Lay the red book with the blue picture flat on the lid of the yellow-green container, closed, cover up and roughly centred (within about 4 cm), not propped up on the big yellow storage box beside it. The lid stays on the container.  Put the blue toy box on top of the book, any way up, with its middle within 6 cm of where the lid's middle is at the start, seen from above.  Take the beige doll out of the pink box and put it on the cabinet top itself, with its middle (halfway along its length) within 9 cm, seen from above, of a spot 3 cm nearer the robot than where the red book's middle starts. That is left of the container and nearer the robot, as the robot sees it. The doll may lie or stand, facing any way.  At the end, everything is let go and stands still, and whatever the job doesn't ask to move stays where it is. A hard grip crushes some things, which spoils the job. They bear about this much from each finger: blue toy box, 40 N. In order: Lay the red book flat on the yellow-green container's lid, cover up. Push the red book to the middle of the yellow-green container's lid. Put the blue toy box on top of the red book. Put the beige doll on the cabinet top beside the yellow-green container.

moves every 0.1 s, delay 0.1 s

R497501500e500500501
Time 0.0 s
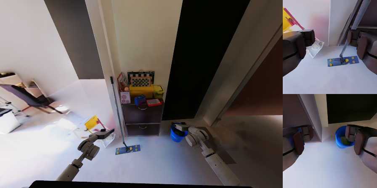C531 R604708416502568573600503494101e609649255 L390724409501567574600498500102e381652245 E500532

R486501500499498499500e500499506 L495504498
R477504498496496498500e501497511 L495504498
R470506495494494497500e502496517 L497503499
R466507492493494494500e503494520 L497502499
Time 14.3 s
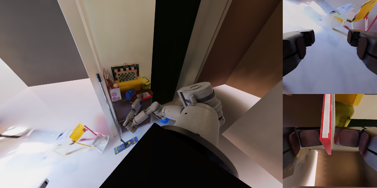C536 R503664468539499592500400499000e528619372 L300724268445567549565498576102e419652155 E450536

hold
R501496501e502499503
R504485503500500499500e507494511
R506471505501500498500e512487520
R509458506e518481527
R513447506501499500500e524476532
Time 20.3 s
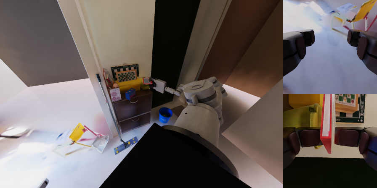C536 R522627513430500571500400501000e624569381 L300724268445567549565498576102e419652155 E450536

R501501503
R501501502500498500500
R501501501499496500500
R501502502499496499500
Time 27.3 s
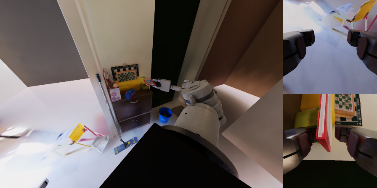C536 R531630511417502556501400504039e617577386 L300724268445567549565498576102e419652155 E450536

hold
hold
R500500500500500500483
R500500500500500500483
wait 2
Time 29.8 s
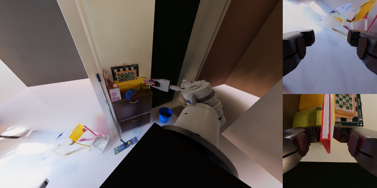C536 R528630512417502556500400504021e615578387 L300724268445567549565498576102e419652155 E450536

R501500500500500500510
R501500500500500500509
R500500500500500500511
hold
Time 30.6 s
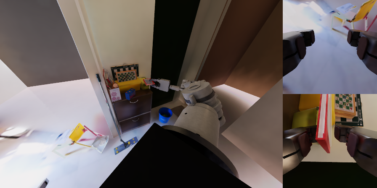C536 R528630512417502556500400504036e615578387 L300724268445567549565498576102e419652155 E450536

R504501497
R509500494
R511501494
R510500495
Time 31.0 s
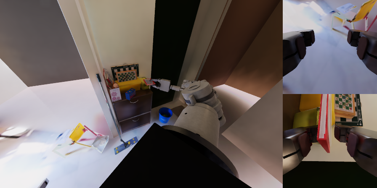C536 R530629511417502556501400504036e616577386 L300724268445567549565498576102e419652155 E450536

R509500495
R509501495
R508501495
R507501496
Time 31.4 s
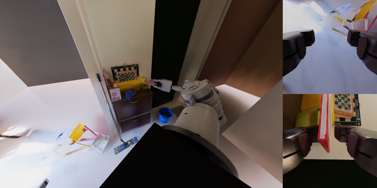C536 R534629509417501556501400504036e618576385 L300724268445567549565498576102e419652155 E450536

R506500497
R504501497
R504500498
R504500497
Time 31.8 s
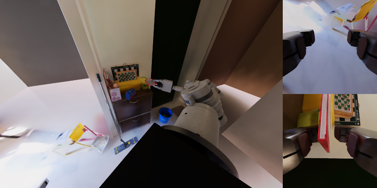C536 R536629507417501556501400504036e619575384 L300724268445567549565498576102e419652155 E450536

R504500497
R504501498
R504501498
R504501498
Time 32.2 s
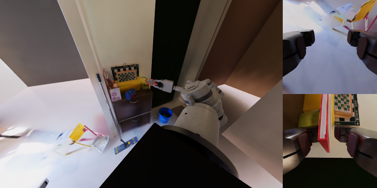C536 R538629506417501556501400504036e620574383 L300724268445567549565498576102e419652155 E450536

R503500499
R502500499
hold
R502500499
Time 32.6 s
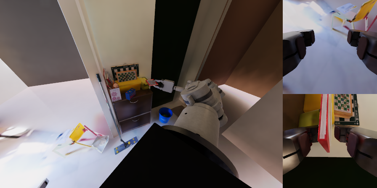C536 R539629506417502556501400504036e621574383 L300724268445567549565498576102e419652155 E450536

R502500498
R502500499
R502500499
R502500499
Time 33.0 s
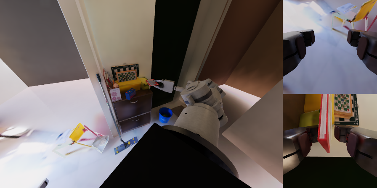C536 R539629505417502556501400504036e621574383 L300724268445567549565498576102e419652155 E450536

R503501499
R502500499
R502501499
R503500499
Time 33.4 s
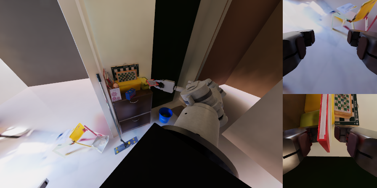C536 R540629504417502556501400504036e621573383 L300724268445567549565498576102e419652155 E450536

R502500498
hold
hold
hold
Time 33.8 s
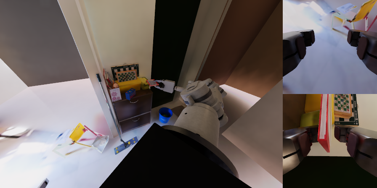C536 R541629504417502556501400504036e622573382 L300724268445567549565498576102e419652155 E450536

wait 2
R499499501
R499497501
R495495503500500500511
R492494506500500500511
R491492507500500500513
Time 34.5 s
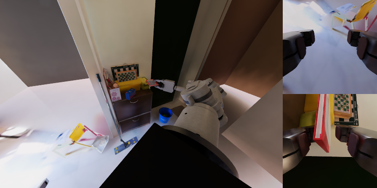C536 R539628505417502556500400504045e622572382 L300724268445567549565498576102e419652155 E450536

R490493507500500500514
R493495504
R494494504500500500513
R491494506499500499512
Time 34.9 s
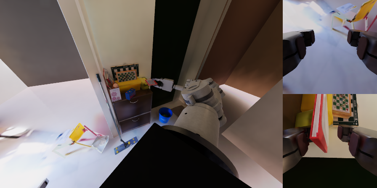C536 R536626507417502556500400504061e622572383 L300724268445567549565498576102e419652155 E450536

R493494504
R493492505500500499512
R491494506498500497513
R493494504
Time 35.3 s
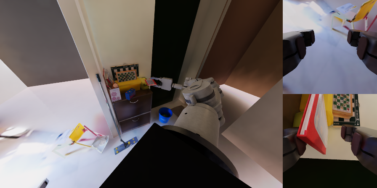C536 R533625509417506556497400506079e622570382 L300724268445567549565498576102e419652155 E450536

R494494505499500498512
R492498505498500496514
R494497504
R495498504499500498509
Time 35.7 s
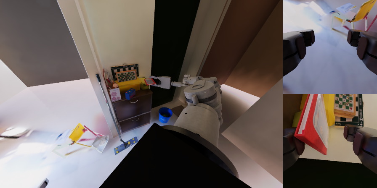C536 R530623511417511555492401508092e624568381 L300724268445567549565498576102e419652155 E450536

R494501504497500497510
R495499504498500497500
R495498504499500498500
R495501503498500498500
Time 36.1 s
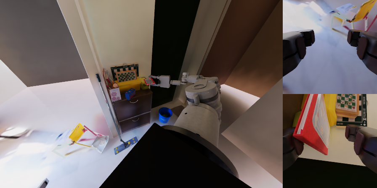C536 R528624513418516555488401511101e624568381 L300724268445567549565498576102e419652155 E450536

R495501502498500498500
R497500502
R498500501500500499500
R500502500
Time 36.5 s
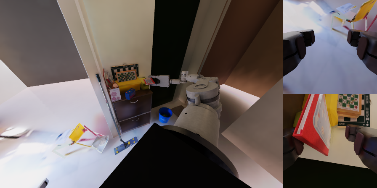C536 R527625514419520555485402513101e624568381 L300724268445567549565498576102e419652155 E450536

R499503500
R500504500
R500504500
R500503499
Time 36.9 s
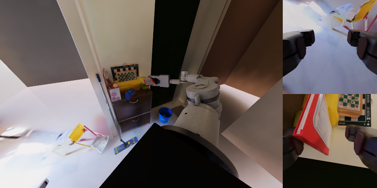C536 R527625514419519555486402513101e624568381 L300724268445567549565498576102e419652155 E450536

R501503499
R501503500
R500502500
R501501499
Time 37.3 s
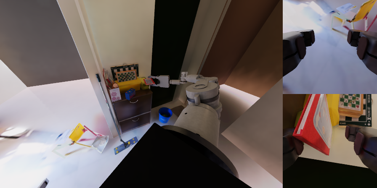C536 R527626514419519555486402513101e624568381 L300724268445567549565498576102e419652155 E450536

R502500499
R502500499
R502500499
R502500499
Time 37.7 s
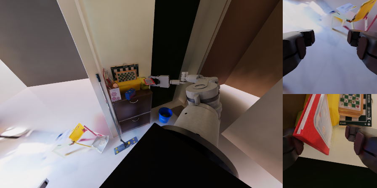C536 R528626514419520555486402513101e624568381 L300724268445567549565498576102e419652155 E450536

R502500499
R502500499
R502499498
R502499499
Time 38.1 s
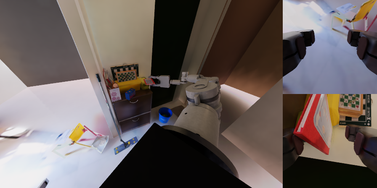C536 R529626513419520555486402513101e625567381 L300724268445567549565498576102e419652155 E450536

R502500499
hold
hold
hold
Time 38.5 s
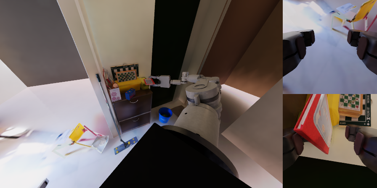C536 R529626513419520555485402513101e625567380 L300724268445567549565498576102e419652155 E450536

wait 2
R499499500
R498497501
R496498503
R494499504
R494500503
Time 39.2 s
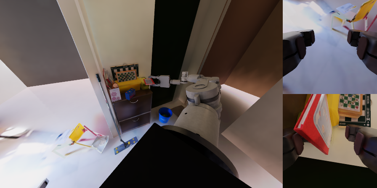C536 R528626513419520555485402513101e625567380 L300724268445567549565498576102e419652155 E450536

R495499502
R497503501
R499506500
R500507500
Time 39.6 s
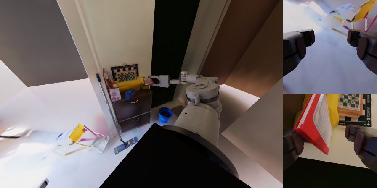C536 R527626514419519555486402513101e624568381 L300724268445567549565498576102e419652155 E450536

R500508500
R502505499
R503502497500500501500
R505499495501500503487
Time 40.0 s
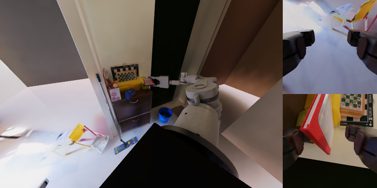C536 R527628514418518555487402513101e623569382 L300724268445567549565498576102e419652155 E450536

R508499493501500503487
R510500491501500503489
R510500491502500502491
R508502493501500501500
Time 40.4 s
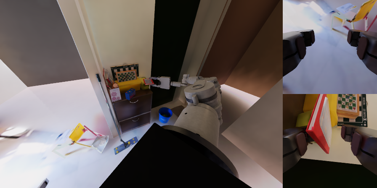C536 R530627511418514555491401511076e624568381 L300724268445567549565498576102e419652155 E450536

R508501494501500502493
R508501493502500502491
R508503493501500502500
R505503495
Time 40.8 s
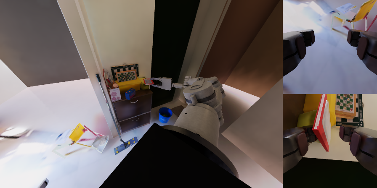C536 R534626507417509555495400508067e625568381 L300724268445567549565498576102e419652155 E450536

R505504496500500501491
R505502495501500501494
R505504495501500501500
R504503495
